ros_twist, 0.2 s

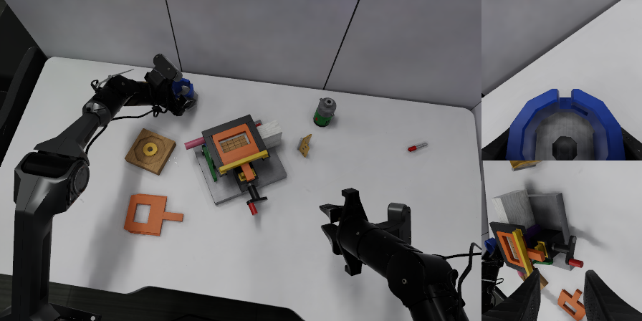R 284 -178 216, 48 39 -79, -77 -24 -59, 31. L 610 195 31, 54 -46 -71, -66 -75 -1, 62. Camera 101 -46 870, 38 6 -92, 16 -99 0

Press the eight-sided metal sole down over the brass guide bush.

right_twist: {linear: {x: 0.000, y: 0.000, z: 0.000}, angular: {x: 0.00, y: 0.00, z: 0.00}}
right_gripper: {position: 0.031}
left_twist: {linear: {x: 0.002, y: 0.000, z: 0.000}, angular: {x: 0.00, y: 0.00, z: 0.00}}
left_gripper: {position: 0.020}
